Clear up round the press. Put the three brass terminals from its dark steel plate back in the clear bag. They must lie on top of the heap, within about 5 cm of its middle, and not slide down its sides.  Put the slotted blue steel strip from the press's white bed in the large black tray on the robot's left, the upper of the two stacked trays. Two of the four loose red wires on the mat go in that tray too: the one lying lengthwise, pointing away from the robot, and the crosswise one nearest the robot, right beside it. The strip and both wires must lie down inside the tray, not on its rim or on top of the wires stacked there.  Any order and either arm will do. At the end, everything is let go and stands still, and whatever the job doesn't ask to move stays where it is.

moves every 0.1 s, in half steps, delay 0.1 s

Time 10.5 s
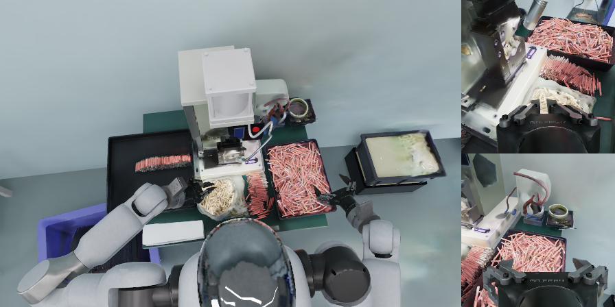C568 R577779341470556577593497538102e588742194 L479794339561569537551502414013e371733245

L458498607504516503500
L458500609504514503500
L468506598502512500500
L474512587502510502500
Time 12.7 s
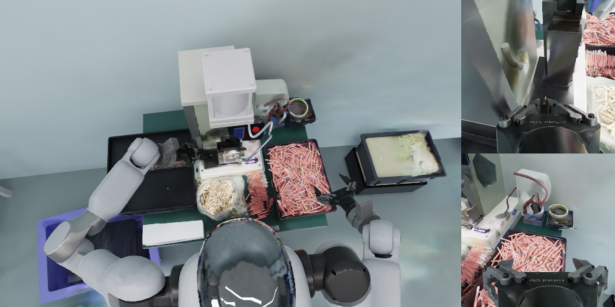C568 R577779341470556577593497538102e588742194 L472800371566569529534506406013e379739271

L501512496
L501506496
L501504496498500500487
L501504496498500500487
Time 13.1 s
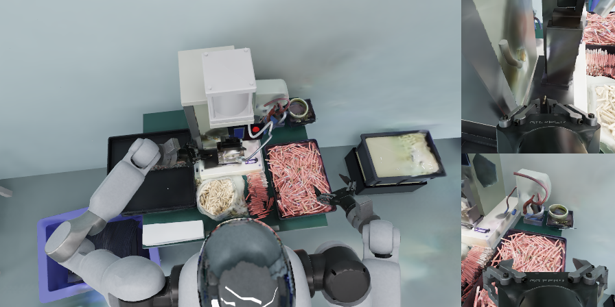C568 R577779341470556577593497538102e588742194 L472801371566569529534506406010e379740271

L501504496498500500494
L503504496
L503502496
L500502498
L499490496
L497478495
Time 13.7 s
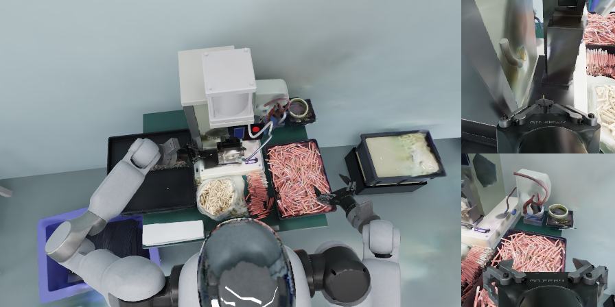C568 R577779341470556577593497538102e588742194 L472801371566569529535505406002e379739271

L488464496
L480456499e477468494
L486470502e482474497
L493488505
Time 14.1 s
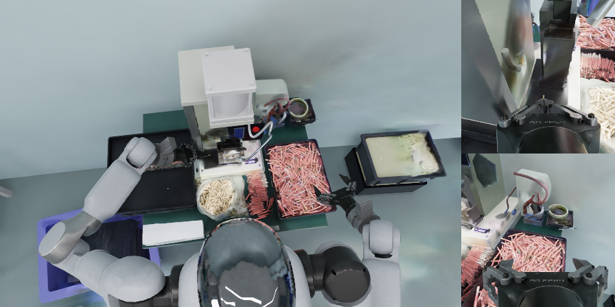C568 R577779341470556577593497538102e588742194 L470796369567569528534504406002e377736270

L499494504
L497492506
L497492506
L497494506
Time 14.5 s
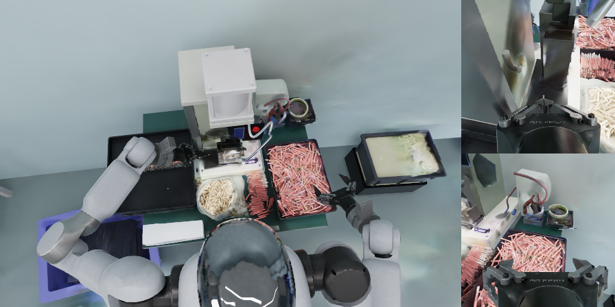C568 R577779341470556577593497538102e588742194 L470795369567569528534505406002e376735270

L499496504
hold
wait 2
L508500479500498500499
L514500454
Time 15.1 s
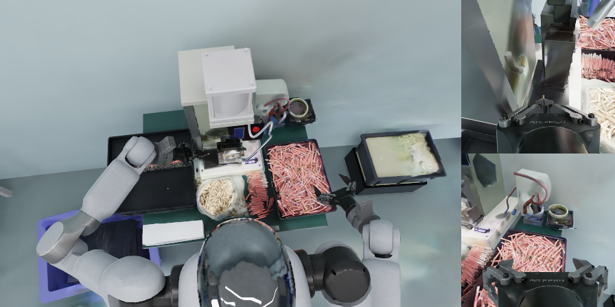C568 R577779341470556577593497538102e588742194 L470794369566569529535506406002e375735269

L527504419498496500499
L536502405498494500499
L542500393496492499499
L542498393496488497499
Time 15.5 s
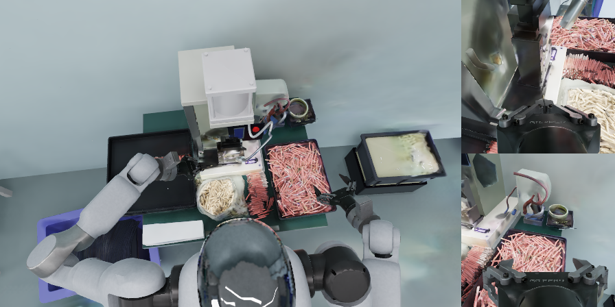C568 R577779341470556577593497538102e588742194 L474795355564569532540505409002e372733258

L542498391496486497499
L540498391496482497499
L538502403496482497499
L537510409494484497499e492482464
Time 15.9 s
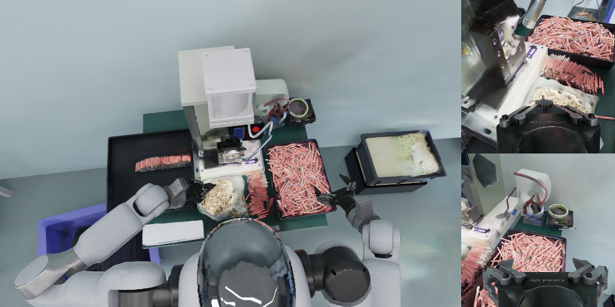C568 R577779341470556577593497538102e588742194 L481795335560569540553503415002e369730246

L523528445496490497499e496490487
L513544472
L501540494
L498528498
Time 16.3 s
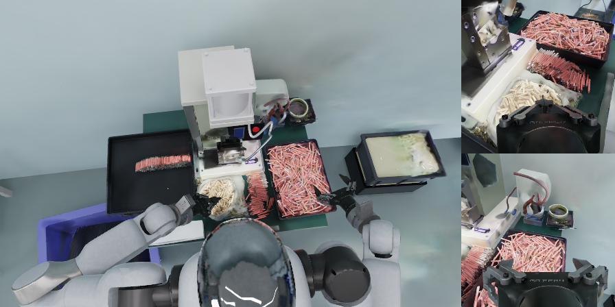C568 R577779341470556577593497538102e588742194 L484801326558569542558501418002e368729242

L500514498498500500514
L503508496498500500513
L503504496498500500509e496490512
L501504496e494490511
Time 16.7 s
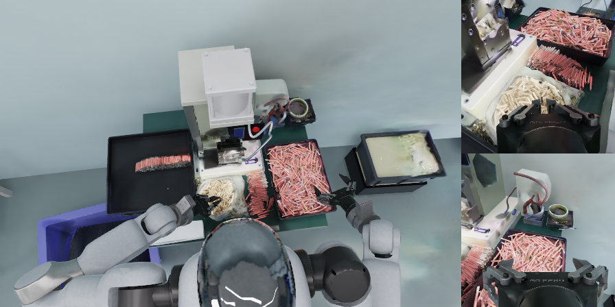C568 R577779341470556577593497538102e588742194 L484803326558569542558500419012e369730242

hold
hold
L502504498
hold
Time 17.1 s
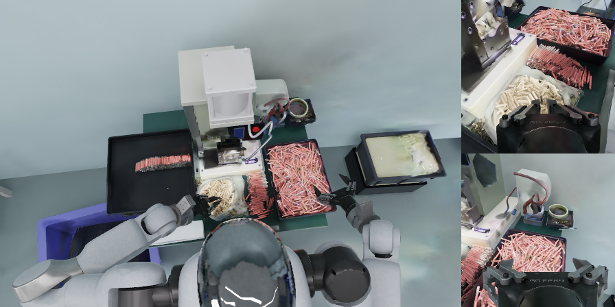C568 R577779341470556577593497538102e588742194 L484803326558570542558500419013e368729243

hold
hold
hold
hold
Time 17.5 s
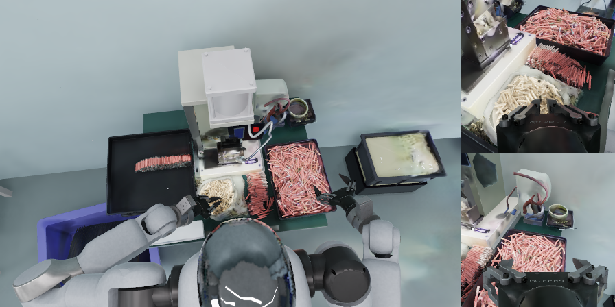C568 R577779341470556577593497538102e588742194 L484804326558570542558500419013e368729243

L497474504
L494448509500496500500
L479446543500482502519
L468460570496470501519
L461474589495464503513e507512544
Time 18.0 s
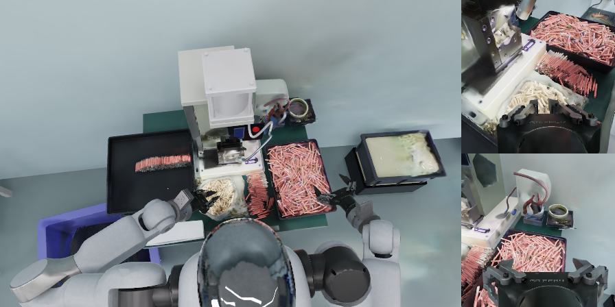C568 R577779341470556577593497538102e588742194 L481796332554571546566499425023e368728245

L454488594493462503500e501494567
L450494595493462505500
L450496595493460505500
L454494594493460503500
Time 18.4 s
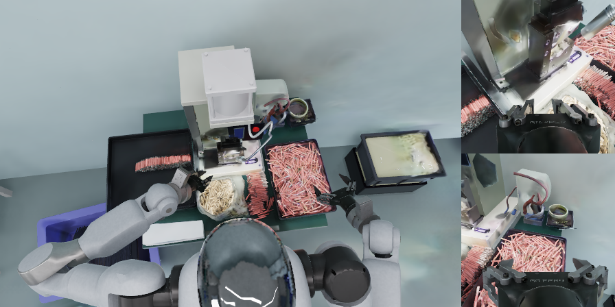C568 R577779341470556577593497538102e588742194 L472793351537575555585496447031e370730256

L452496595493462503500
L460504583495468503500e524514563
L466510573495472503500
L484526548495484503500
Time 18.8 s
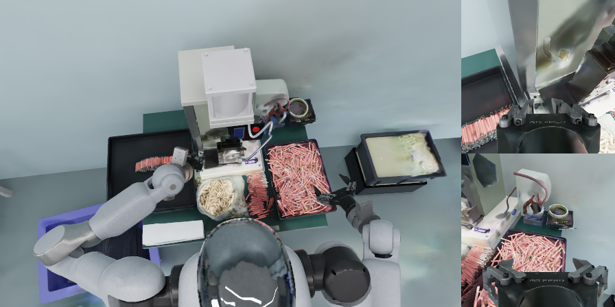C568 R577779341470556577593497538102e588742194 L463793369521578559596496471031e375734268

L494536534500494502500
L498528514e499488516
L500512500e494482511
hold
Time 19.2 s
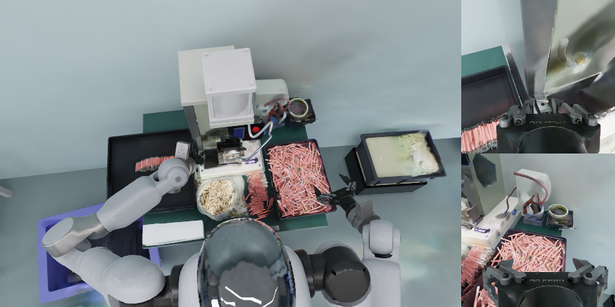C568 R577779341470556577593497538102e588742194 L462798375517579559597497476031e378736273

hold
hold
L502508500
L504516501
L504518501e495482515
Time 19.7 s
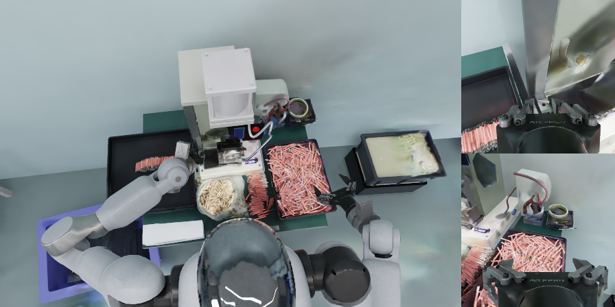C568 R577779341470556577593497538102e588742194 L462798375517578560597497476031e377734274

L504516501e492472521
L497510504
L500512502
L500508502
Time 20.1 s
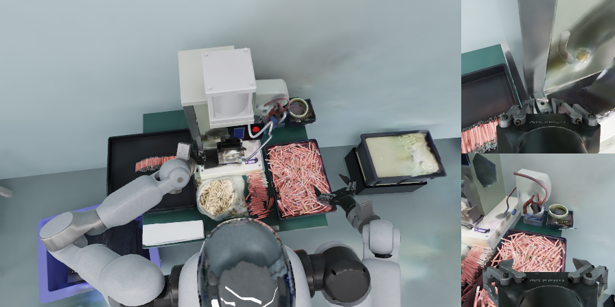C568 R577779341470556577593497538102e588742194 L462801375517579560597497476031e377731277

L500504500e496486510
L500504498498500500469e497486508
L498504498498500500469
L500504498498500500480
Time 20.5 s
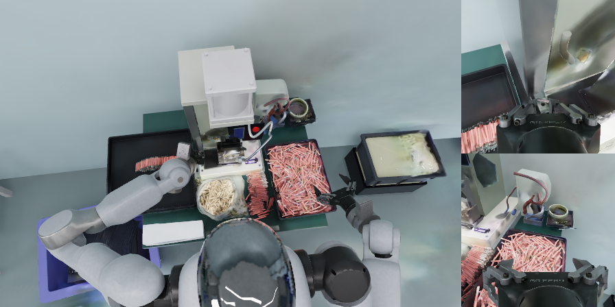C568 R577779341470556577593497538102e588742194 L462801376517578560597497477020e376730278

L500504498498500500481
L500504498500500500481
L499492496
L499478494
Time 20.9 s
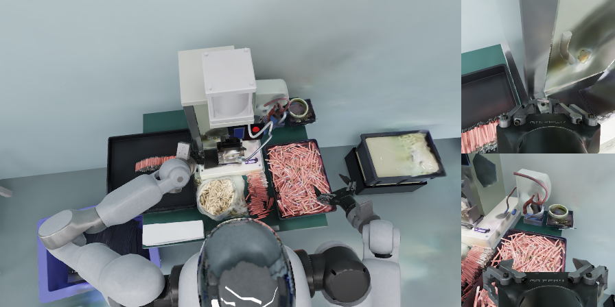C568 R577779341470556577593497538102e588742194 L462801376517579560597497477020e376730278

L497464491
L497454491e483460507
L499468496e487466508
L500484502
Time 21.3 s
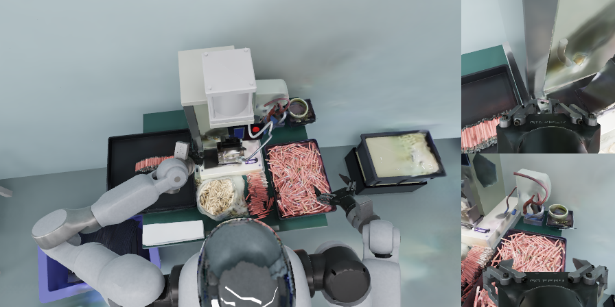C568 R577779341470556577593497538102e588742194 L462796373517579559597496477020e374726277

L502496500
L502496500
L502496500
L502496500
L502496500
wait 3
